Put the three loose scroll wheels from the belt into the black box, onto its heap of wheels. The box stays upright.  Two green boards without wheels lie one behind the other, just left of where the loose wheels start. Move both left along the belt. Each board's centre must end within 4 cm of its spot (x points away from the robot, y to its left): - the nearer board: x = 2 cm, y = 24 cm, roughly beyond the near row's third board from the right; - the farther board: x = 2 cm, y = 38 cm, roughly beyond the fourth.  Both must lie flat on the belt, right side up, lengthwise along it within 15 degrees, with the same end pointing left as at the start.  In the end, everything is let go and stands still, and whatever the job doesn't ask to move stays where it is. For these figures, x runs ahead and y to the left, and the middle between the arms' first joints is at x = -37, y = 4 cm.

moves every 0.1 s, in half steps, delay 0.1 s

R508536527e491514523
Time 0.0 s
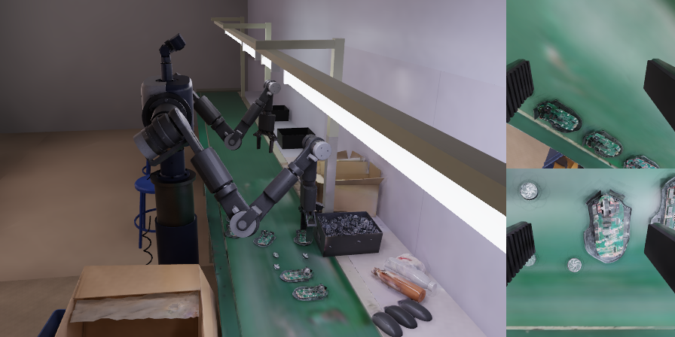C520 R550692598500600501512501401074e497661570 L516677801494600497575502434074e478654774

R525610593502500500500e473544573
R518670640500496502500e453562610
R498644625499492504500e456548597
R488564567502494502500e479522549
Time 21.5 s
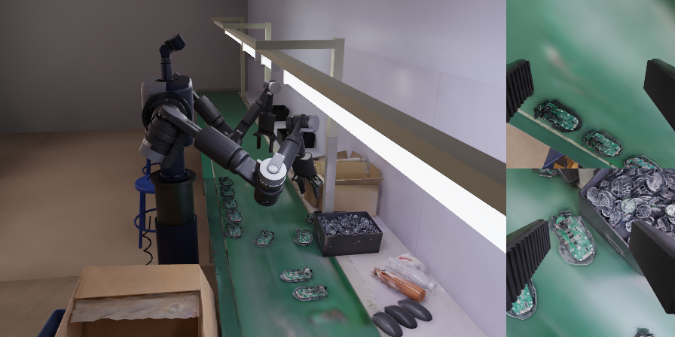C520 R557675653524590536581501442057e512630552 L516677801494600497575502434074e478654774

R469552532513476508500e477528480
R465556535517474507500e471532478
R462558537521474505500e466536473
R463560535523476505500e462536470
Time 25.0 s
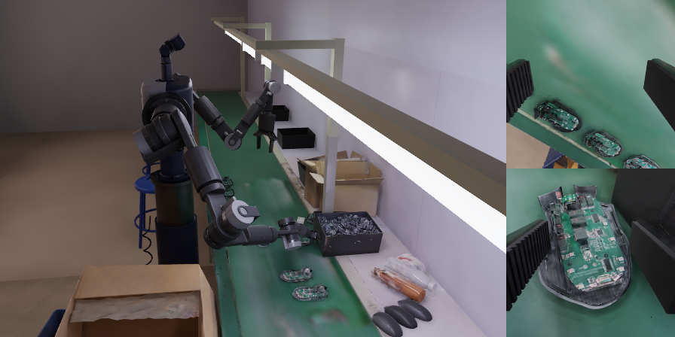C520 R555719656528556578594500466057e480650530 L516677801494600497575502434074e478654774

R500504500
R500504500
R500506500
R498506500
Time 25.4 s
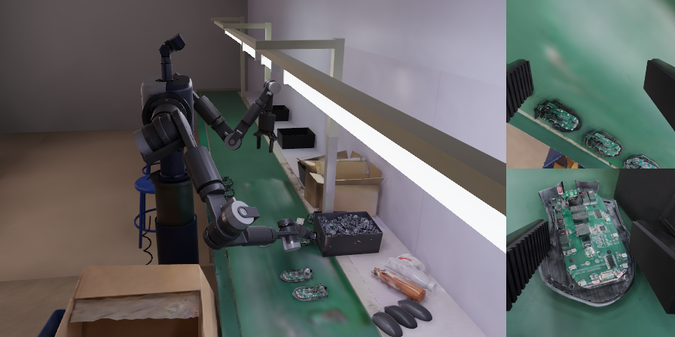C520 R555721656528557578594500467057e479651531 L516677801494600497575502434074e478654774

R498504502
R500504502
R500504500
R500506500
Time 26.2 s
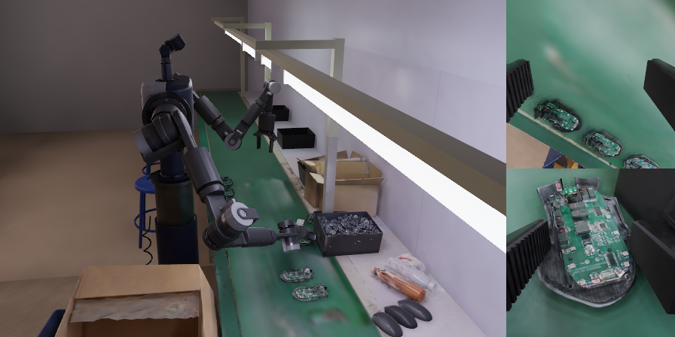C520 R555721656528556578594500466057e479652531 L516677801494600497575502434074e478654774

hold
R500500500500500500495
R500500500500500500495
R500502500500500500495
R500500500500500500490
R500500500500500500495
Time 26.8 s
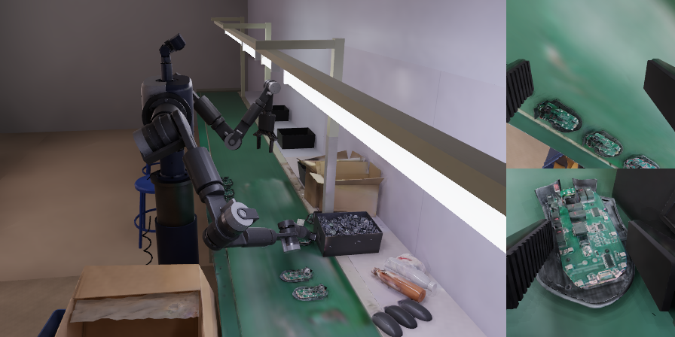C520 R555721656528556578594500466051e479652531 L516677801494600497575502434074e478654774

R500500500500500500490
R500500500500500500490
R500500500500500500495
R500502500500500500495
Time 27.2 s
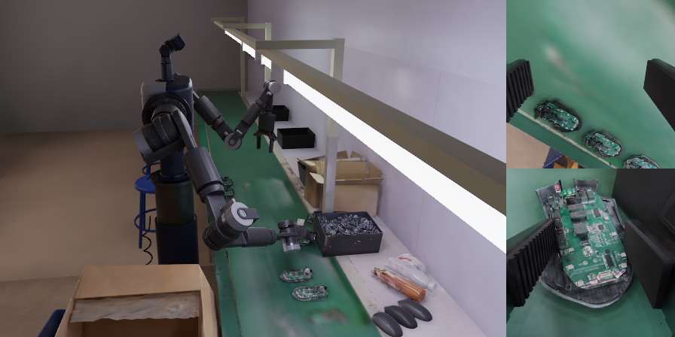C520 R555721656528556578594500466049e479651531 L516677801494600497575502434074e478654774

R500502500500500500495
R497470510500498500505
R491440519
R483424548500488498500
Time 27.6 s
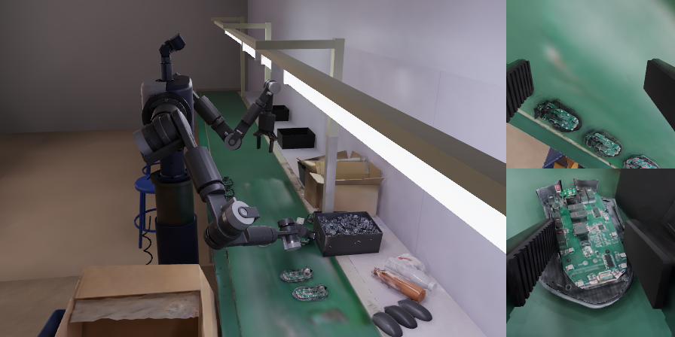C520 R554715659526557578595501468049e483649532 L516677801494600497575502434074e478654774

R473424573500482498500
R469422584500482498500
R469422586501480496500
R469422588503480496500
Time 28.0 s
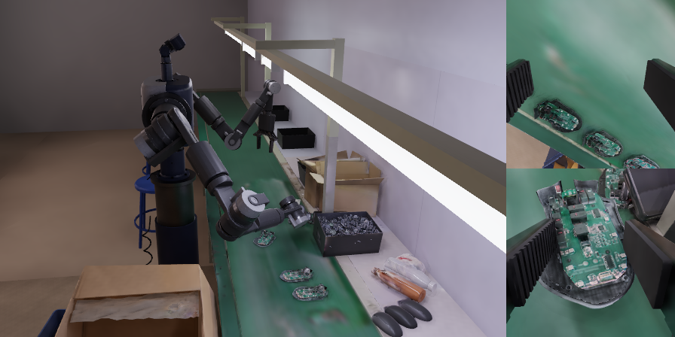C520 R547701675516557581598501480049e492644537 L516677801494600497575502434074e478654774

R469424588502482498500
R472432579500482498500
R475438573500484498500
R486462542502492500500
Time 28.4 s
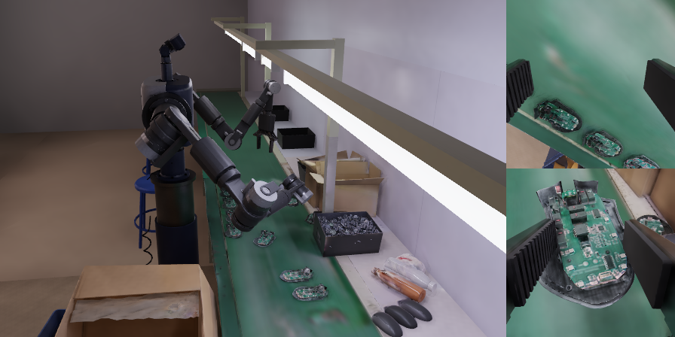C520 R542689689507557582600500491048e499643544 L516677801494600497575502434074e478654774

R496484516
hold
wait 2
R501504508e503504508
R503516533e508514529
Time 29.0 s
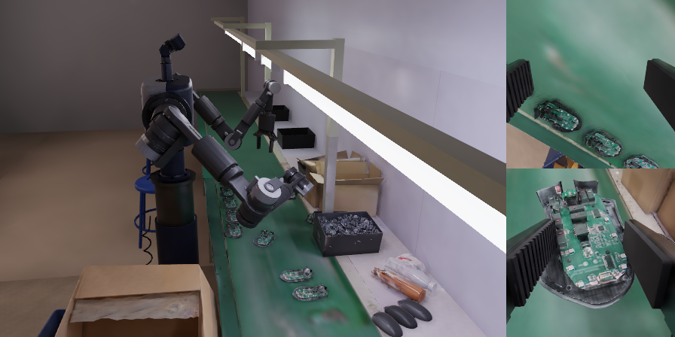C520 R541687691506556583600501492048e502643550 L516677801494600497575502434074e478654774

R504532569502500502500e513528561
R497544603506498503500e515540593
R485556631505498505500e511546619
R471564655503496505500e505546642
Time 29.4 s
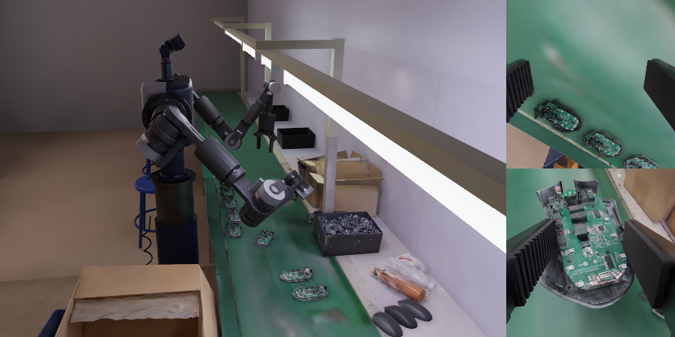C520 R542697709506555584600502492048e504649565 L516677801494600497575502434074e478654774

R450564673501494504500e497542659
R429562682501494504500e484534667
R411552683502492502500e473524668
R396544675500490500500e464512664
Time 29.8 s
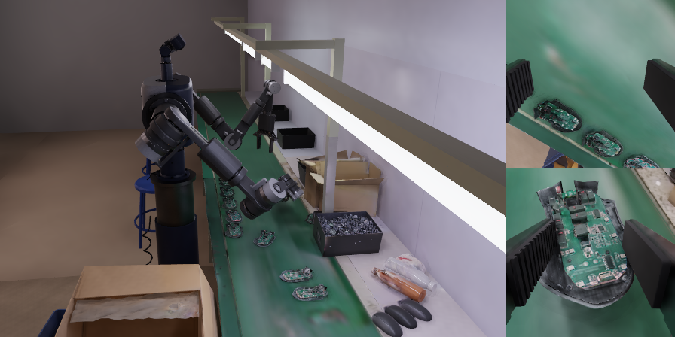C520 R532711744502555584600504495048e501656596 L516677801494600497575502434074e478654774

R391530662498490498500e455500653
R392518642498490498500e454492635
R402508615500490498500e455488611
R425502584500492498500e464488580
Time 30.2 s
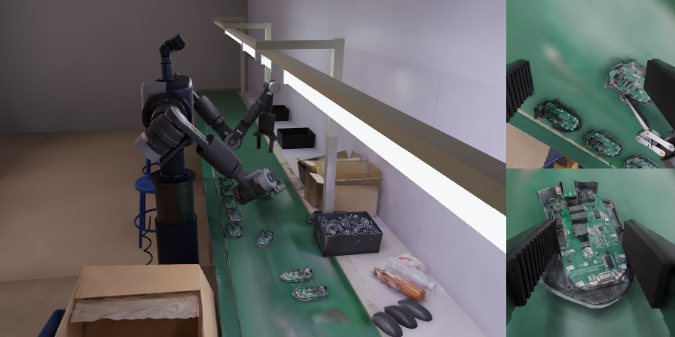C520 R512717772498556583600501502048e494656621 L516677801494600497575502434074e478654774

R452498550e477490549
R479496521e491496521
R495498505
R500500502
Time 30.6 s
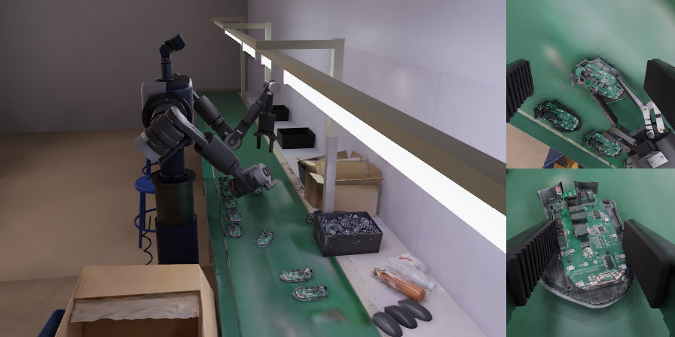C520 R506717778496556583600501504048e490655629 L516677801494600497575502434074e478654774

hold
hold
R500508500e495502503
R500524500e487508506
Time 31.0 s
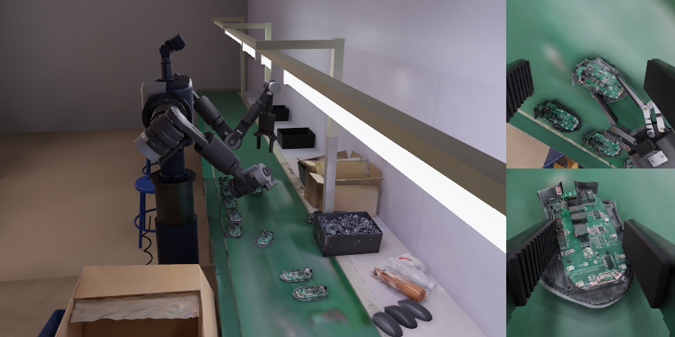C520 R506718778496556583600500504048e490655630 L516677801494600497575502434074e478654774

R498528500e485508508
R498516500e491504505
R498504500
hold
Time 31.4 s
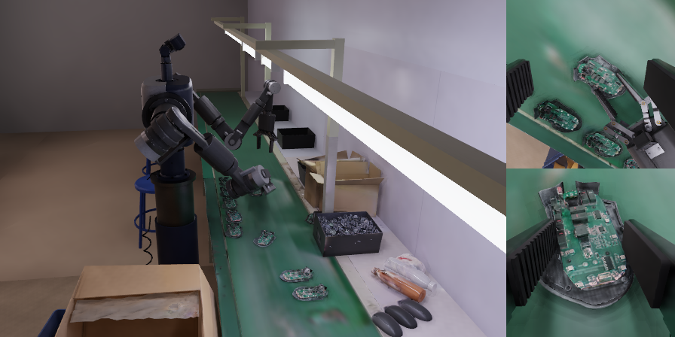C520 R506720778497555583600501504048e488656630 L516677801494600497575502434074e478654774

hold
hold
R500500502500500500528
R500500502500500500528
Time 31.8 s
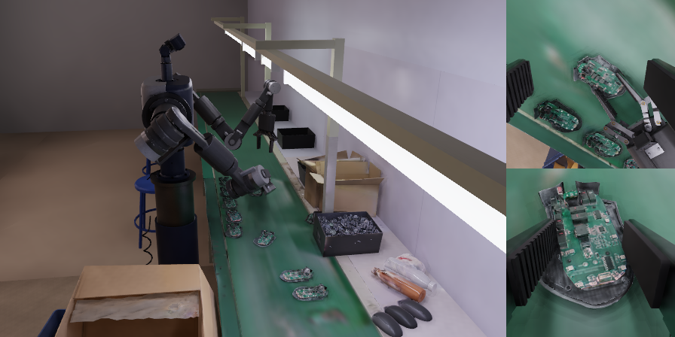C520 R506721778497556583600501503052e489655629 L516677801494600497575502434074e478654774

R501468490498500500522
R503436480498502500506
R512426449499502496500
R514430421497504495500
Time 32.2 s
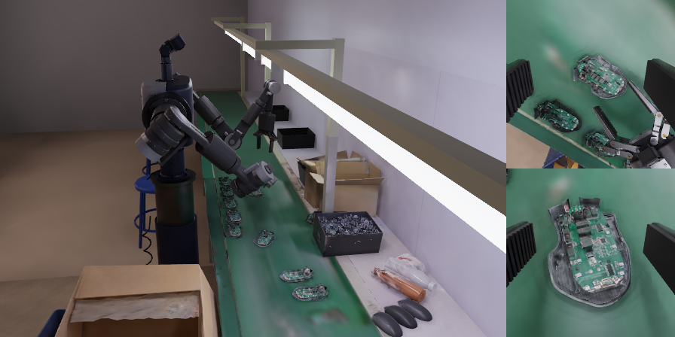C520 R506709772498557582600503500073e498651620 L516677801494600497575502434074e478654774

R520434408495504495500
R519432410497504495500
R520438418497504495500
R517446428496504497500
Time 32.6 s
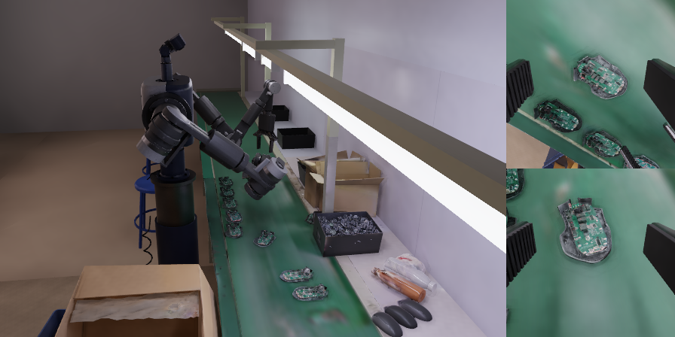C520 R508697756501559580600502497073e507647607 L516677801494600497575502434074e478654774

R512470461e511494465
R508490489e500504488
hold
hold
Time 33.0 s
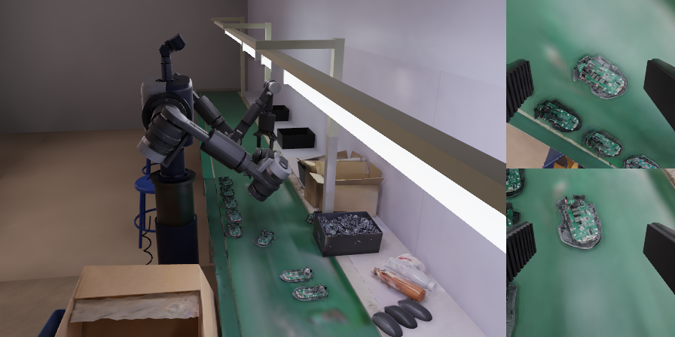C520 R509693751502560580600501496073e510645600 L516677801494600497575502434074e478654774

hold
R506506489e501502490
R521522457498502498500e504504458
R539542413496506497500e504506418
R549560372496508499500e501504381
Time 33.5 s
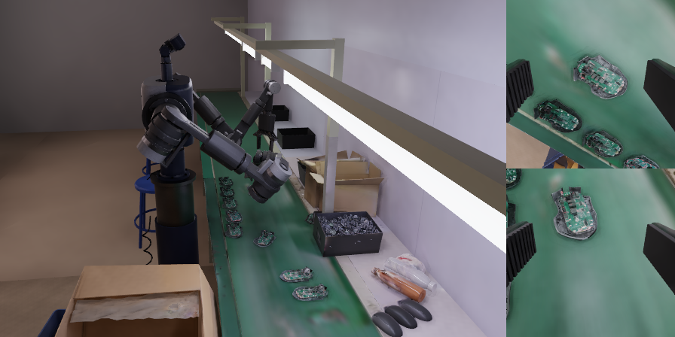C520 R514698739505561579600500494073e510645587 L516677801494600497575502434074e478654774

R552570336494508499500e493498351
R548574309492510499500e480490331
R536568295490512501500e467478325
R521560291490512501500e455466328
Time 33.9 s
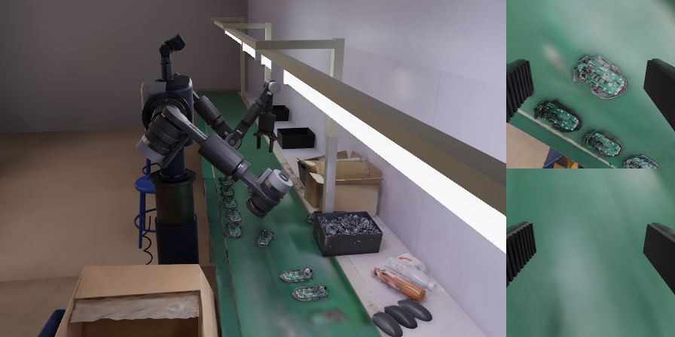C520 R521710707509564577599499489073e506643562 L516677801494600497575502434074e478654774

R505546299492512501500e443456338
R494536317492512503500e440450358
R488524347492512503500e442450384
R487512385493510503500e452458416
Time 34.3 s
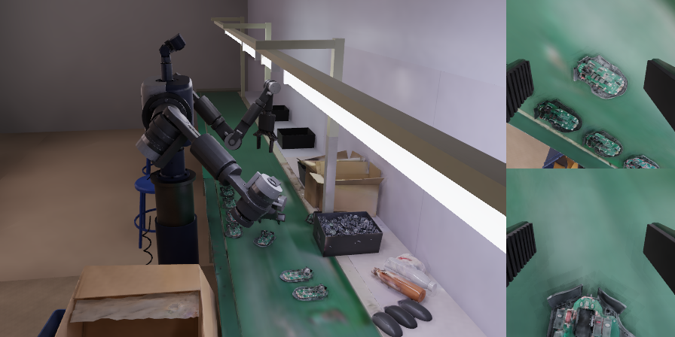C520 R519717669515568572598500481073e496635533 L516677801494600497575502434074e478654774

R490506430496506501500e469472449
R498504469e487488480
R499502492
hold
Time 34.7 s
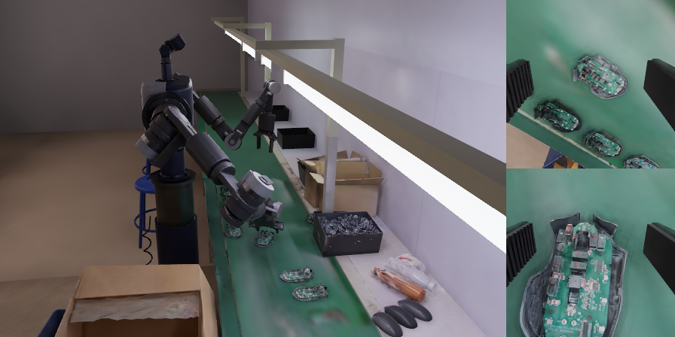C520 R519717663516569571598500479073e492632526 L516677801494600497575502434074e478654774

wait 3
R500510500500500500495
R496520501500502500495
R494522501500502502495
R494520501502500502490
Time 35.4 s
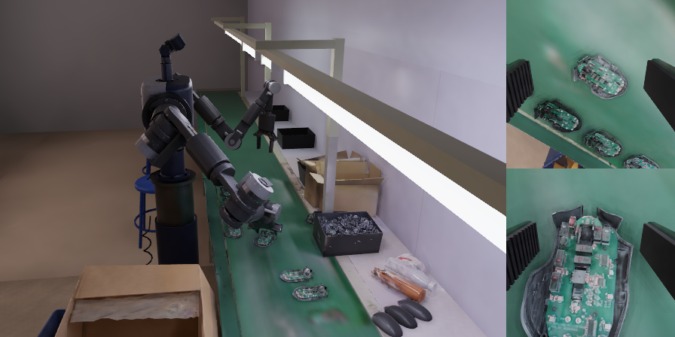C520 R518721663516569571598500478067e491633526 L516677801494600497575502434074e478654774

R498516500500500500490
R498512500500500500490
R500504502500500500490e510490503
R500502498500502500490e510490503
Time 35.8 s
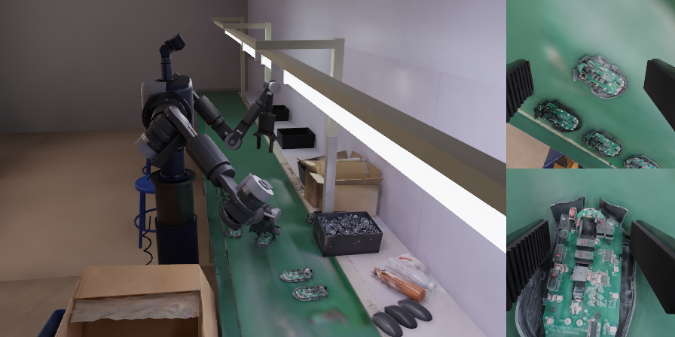C520 R517722663516568571597500478055e491633527 L516677801494600497575502434074e478654774

R500498500500500500490
R500500500500500500490
R500500500500500500490
R498500500500500500495
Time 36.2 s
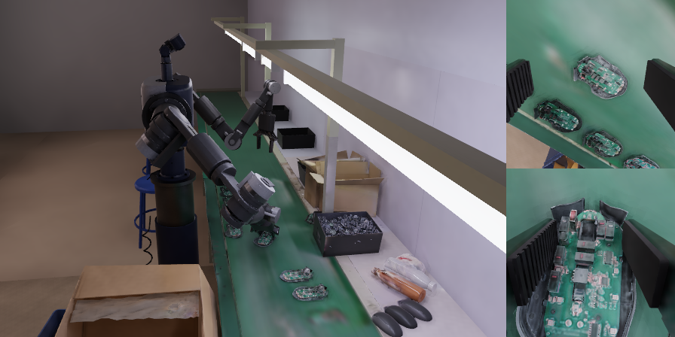C520 R518722663516568571597500478046e493632527 L516677801494600497575502434074e478654774

R499476506500498500495
R499450510500498500495
R501446522500484500505
R499454534500472498500
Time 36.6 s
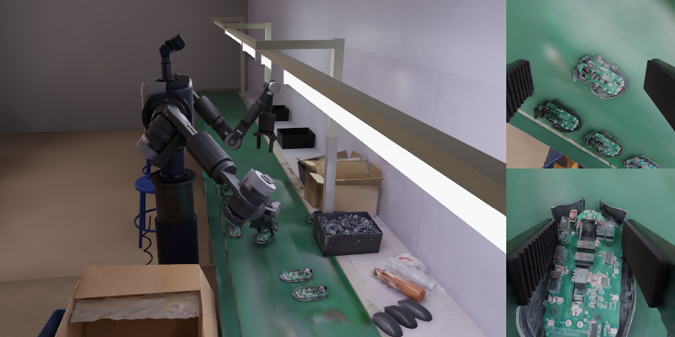C520 R516714666509568572599501487046e497628529 L516677801494600497575502434074e478654774

R504460541500470498500
R502462545500470500500e545478541
R501464547500470500500e542488545
R499464548500468498500
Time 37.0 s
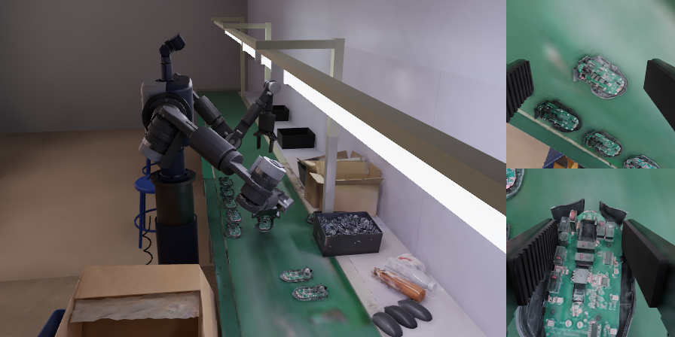C520 R515708673494569572600501508046e504624536 L516677801494600497575502434074e478654774

R498468542502474500500
R500470538502478500500
R501484522500488500500
R503494508
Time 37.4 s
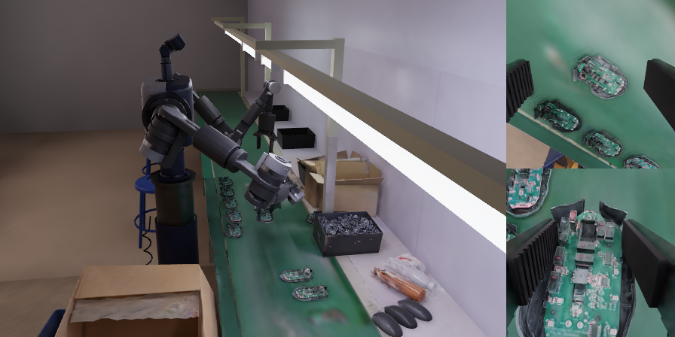C520 R515702681483568571597500523046e509625543 L516677801494600497575502434074e478654774

hold
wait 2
R505504507e503502508
R514510526500498498500e512510528
R525520552499496496500e520524556
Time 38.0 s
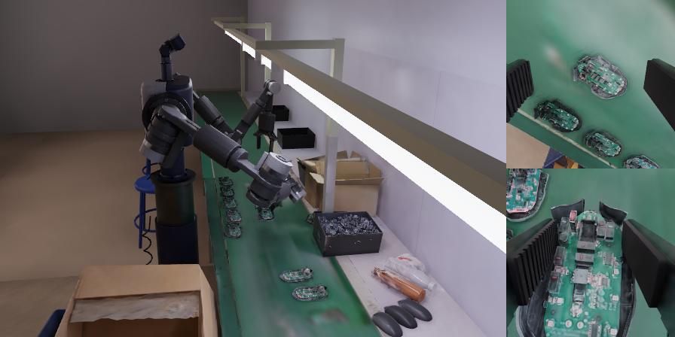C520 R517704684483569571597499524046e511627550 L516677801494600497575502434074e478654774

R531528581499494496500e524534584
R529530607501492496500e524542609
R520532626503490496500e520546628
R510530641503490496500e511544643
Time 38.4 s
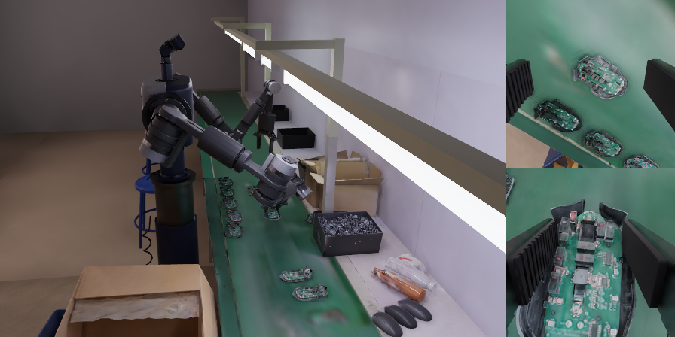C520 R523710701482569570596497529046e514633567 L516677801494600497575502434074e478654774

R492528650502490500500e500542654
R474522652502490502500e489536656
R458518647501490504500e478528652
R444512635501490504500e469520643
